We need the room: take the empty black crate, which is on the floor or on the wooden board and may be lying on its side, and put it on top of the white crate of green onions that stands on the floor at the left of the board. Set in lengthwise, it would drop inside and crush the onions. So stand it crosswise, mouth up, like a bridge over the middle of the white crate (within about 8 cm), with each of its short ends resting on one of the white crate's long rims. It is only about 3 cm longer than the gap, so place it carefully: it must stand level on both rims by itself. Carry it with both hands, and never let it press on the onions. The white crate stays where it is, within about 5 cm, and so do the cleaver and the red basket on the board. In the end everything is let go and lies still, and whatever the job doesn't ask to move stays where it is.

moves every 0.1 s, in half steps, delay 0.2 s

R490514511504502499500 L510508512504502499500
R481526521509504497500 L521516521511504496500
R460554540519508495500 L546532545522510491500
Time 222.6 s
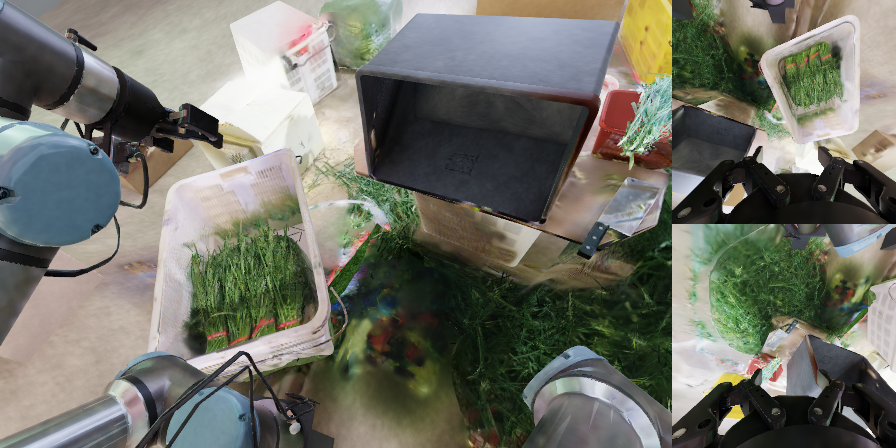C551 R600580325509588547401502516088 L420579356508587549401502514088

R443580556526512492500 L565544564532514489500
R429606570534518487495 L587560584543518486495
R417624581541520486495 L601570598551520483495
R411638582547524485493 L613578608556522480493
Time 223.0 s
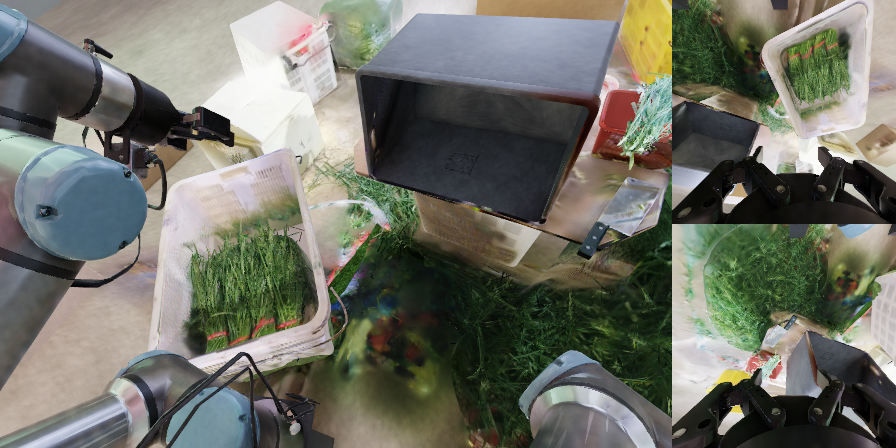C551 R597585329513585552402503519088 L425583361513583555402503518088

R407646581551524483490 L620584615560524479490
R408652573553524484495 L624586618562524479495
R411656566555524484495 L626588618564526477500
R417658554555526484495 L626590618564526477495
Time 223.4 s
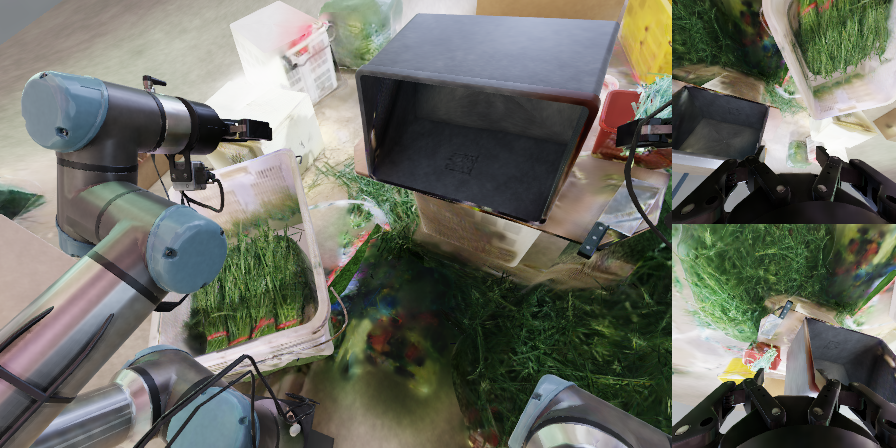C551 R587601340524573564404506528082 L438591374524567570404506527082

R420660545555526484500 L628592618564526477500
R426662535557526484495 L630594621566528478500
R440634521546522487495 L603576592553522482500
R441642515549524485500 L607580597555522482500
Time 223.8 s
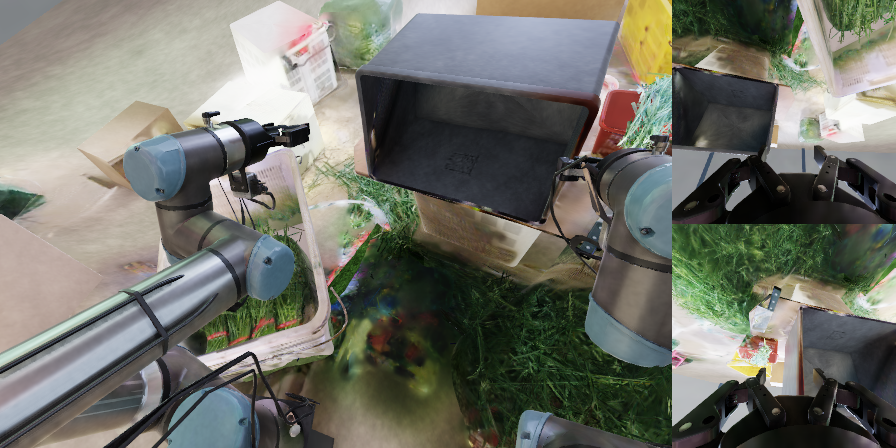C551 R579618348534558574408506538077 L452601388536546581408506538077

R446642506551524485495 L603580594555522482500
R451644501551524485500 L603578594553522482500
R460632494546522487500 L589568582547518485495
R467622489540520488500 L574560570541516486495
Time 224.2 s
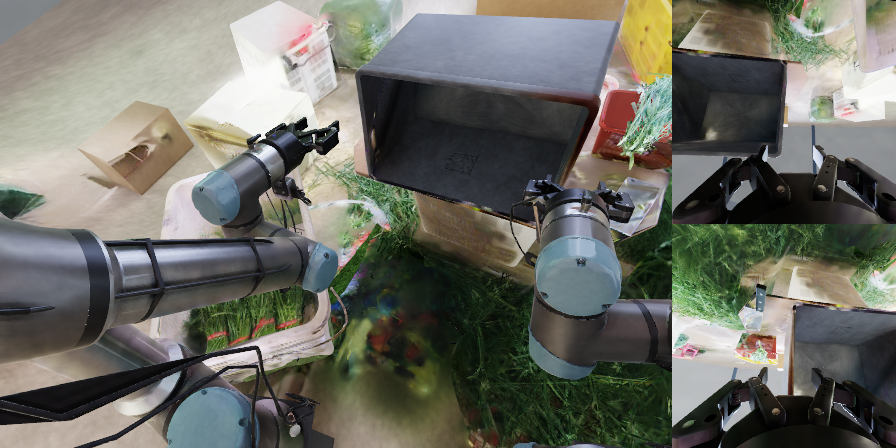C551 R573634352544541580412503547073 L467611402548521585413503549076

R476592486531514493500 L550542546528510490495
R484564485521510495500 L530528529517506494490
R492536489510506498500 L516516515510504498500
R495518493506502499500 L507508507
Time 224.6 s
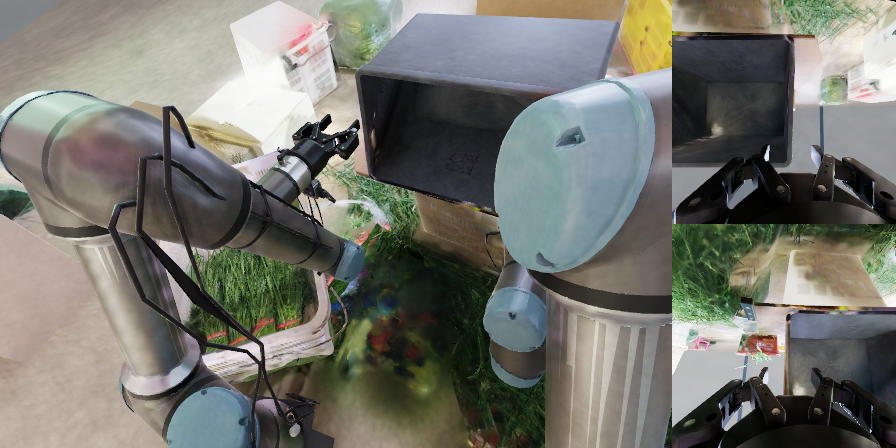C551 R569645351551527581415500553071 L475617410554506584416500554071

R498508498 L503504505
R498504500 L502502502502500500504
L500500502500500500505
L500500500500500500505
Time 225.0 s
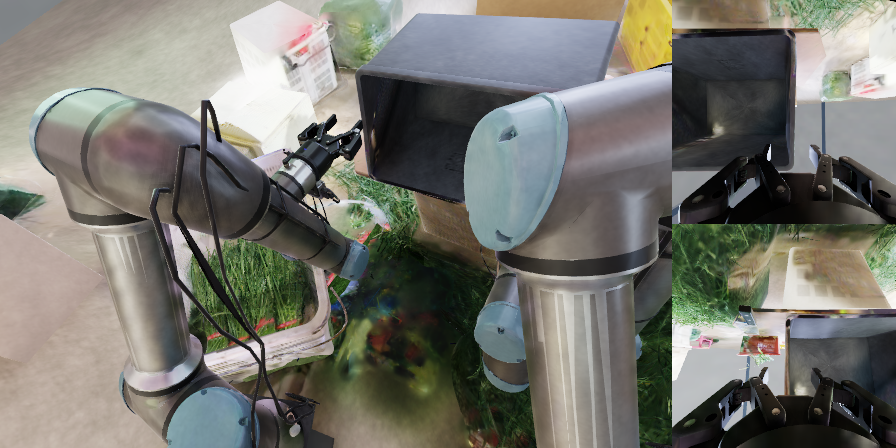C551 R569649350553524582416499555071 L476618411555503584416499555066

L500500500500500500505
hold
hold
hold
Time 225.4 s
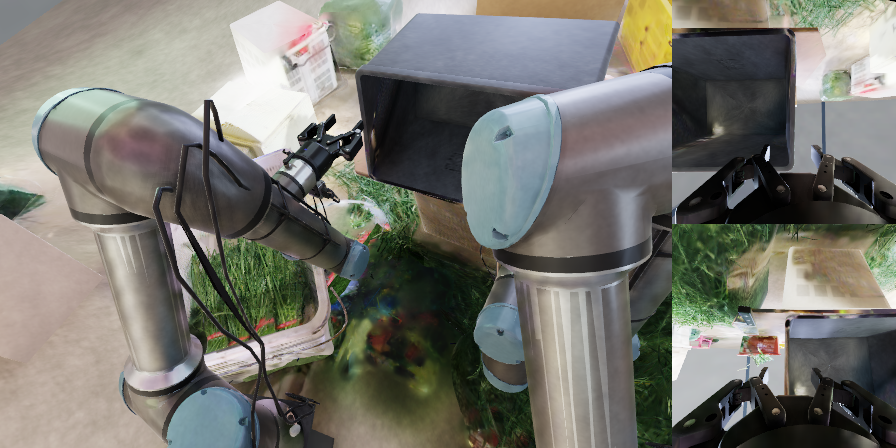C551 R569649350553523582416498555071 L477618411555503584416499555070

hold
hold
hold
hold
hold
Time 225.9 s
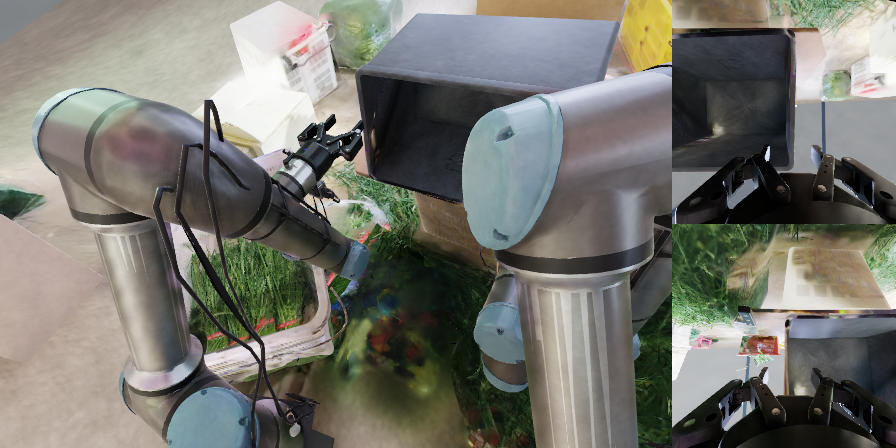C551 R569649351553523582416498554071 L477618411555503584416498555070

hold
R508510511502500498500 L506500513
R515518522507500495500 L512500528
R530534545513500492500 L526500556
R543548565520500487500 L537502578
R551554580522500485493 L547504594500500500494
R558556588525500483493 L552504601500500500494
R556552583522500485491 L551504595500500500492
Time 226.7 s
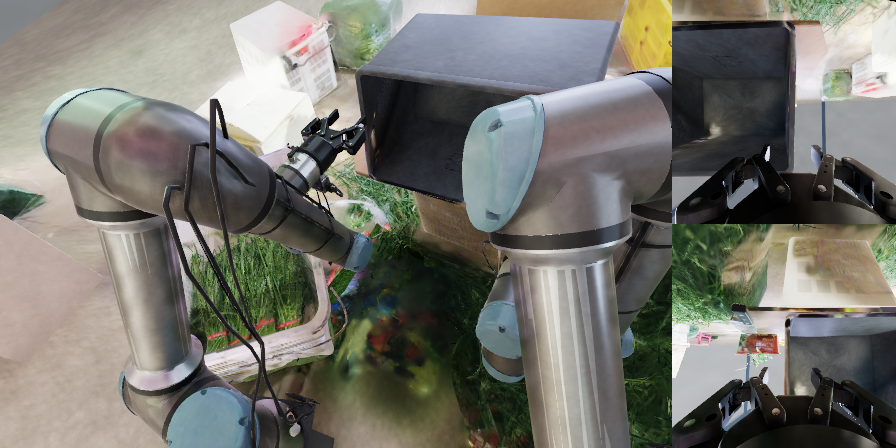C551 R572652355553518583416498554071 L479618416555503584416499555070

R553546579520500487490 L550504586
R543536565514500490500 L542504571
R536528554509500493500 L536504558
R523520536505500497500 L524504540
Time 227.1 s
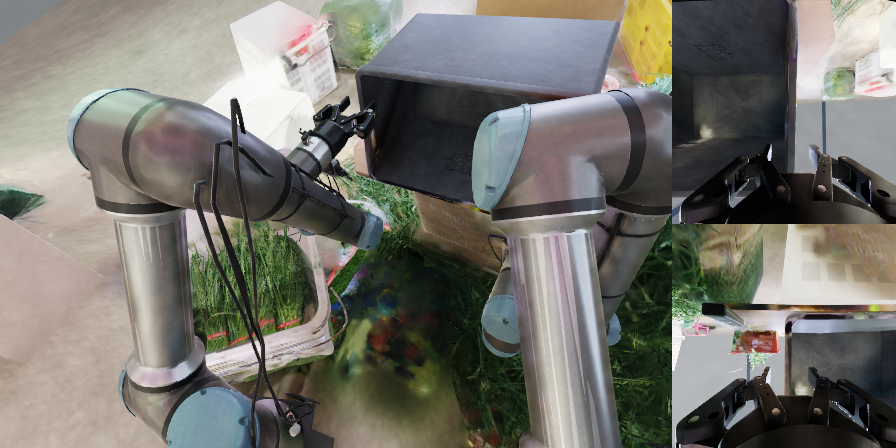C551 R579658366554506584416498554062 L486619429555503584416499555062

R515512522 L515502524
R508508513 L508502513
R503504507 L505502507
R501504504 L503502505
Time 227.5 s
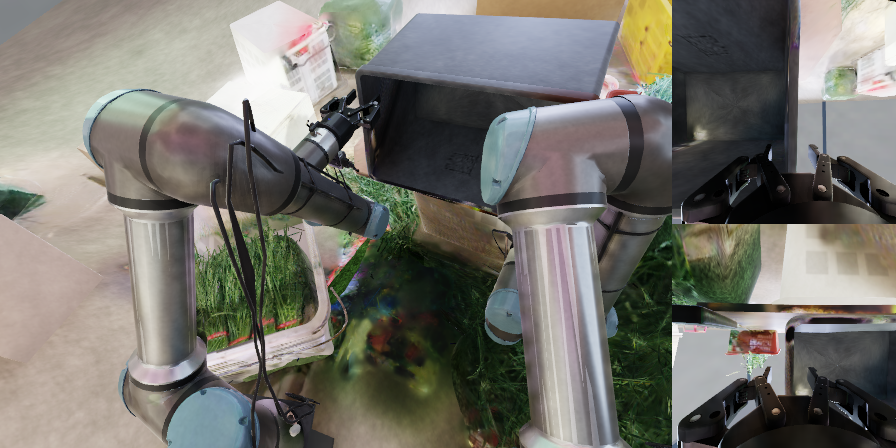C551 R581660370554503584416498554061 L488619433555503584416499555062

R500504502
hold
hold
hold
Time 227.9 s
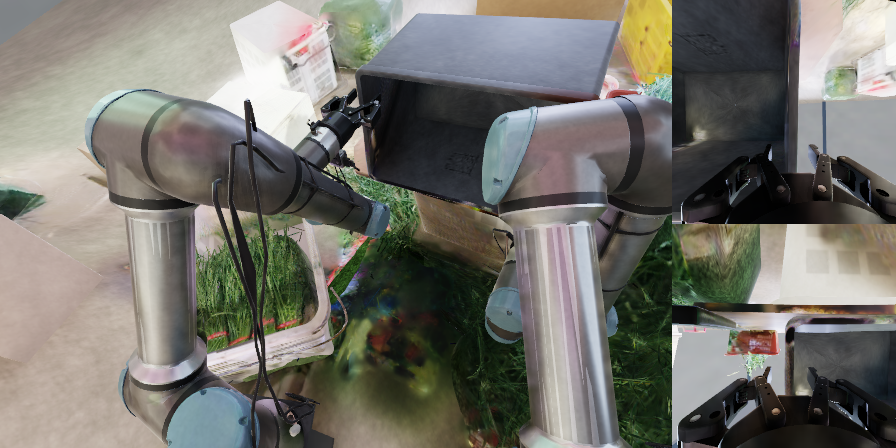C551 R582661371554503584416498554061 L489619434555503584416499555062

hold
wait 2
R500498500500500500460 L498500500500500500460
R500498500500500500460 L498500500500500500460
R500498500500500500460 L498500500500500500460
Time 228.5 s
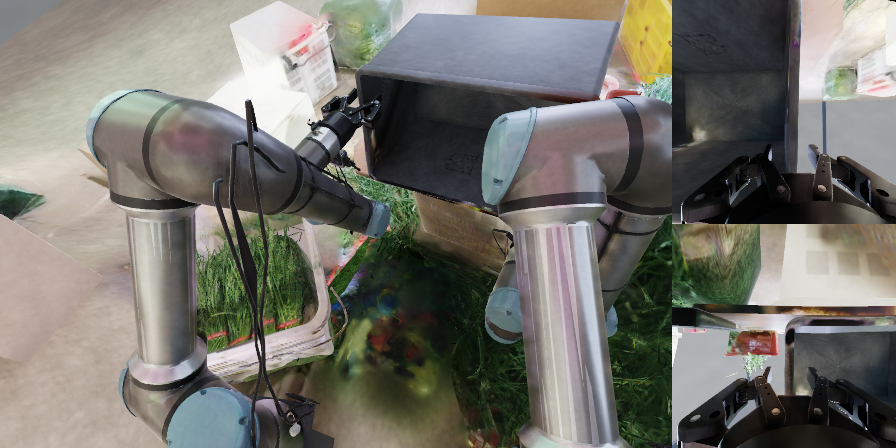C551 R582661371554503584416498554061 L489619434555503584416499555062

hold
R500498500500500500460 L500500500500500500460
R500498500500500500468 L500500500500500500469
R500498500500500500480 L500500500500500500478
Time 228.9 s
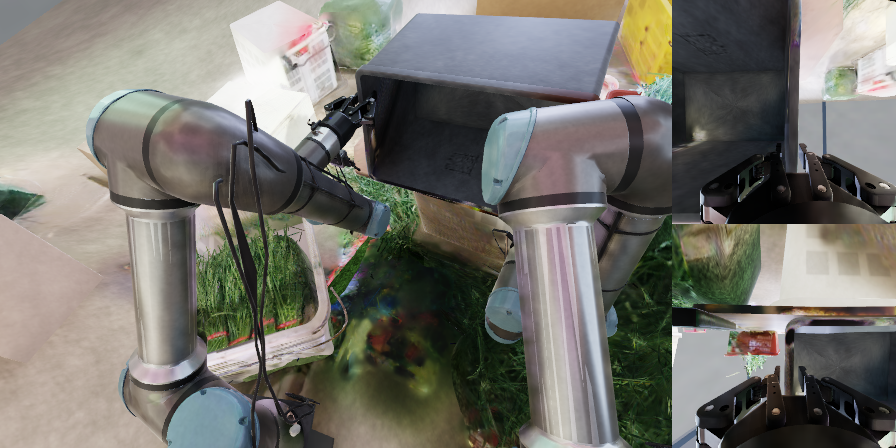C551 R582661371554503584416498554027 L489619434555503584416499555027

R500500500500500500480 L500500500500500500478
R498500500502500500486 L502500498500500500487
R498500500502500500486 L502500498500500500486
R498500500502500500486 L502500498500500500486
